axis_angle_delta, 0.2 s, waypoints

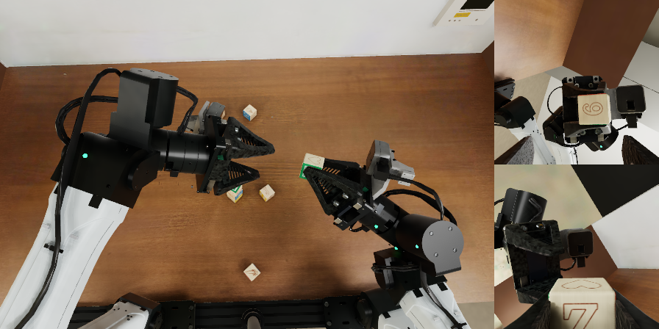R 233 -82 356, 53 80 26, 78 -34 -53, 31. L 244 3 365, 2 -92 -39, 36 -36 86, 60. Camera 69 30 787, 37 -2 -93, -3 -100 1

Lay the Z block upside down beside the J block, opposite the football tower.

right position: -0.9 0.2 0.2; rotation: 0.97 0.24 -0.08 4.2; gripper: 2.0
left position: -1.7 -1.0 1.2; rotation: -0.59 0.80 0.07 7.0; gripper: 6.0
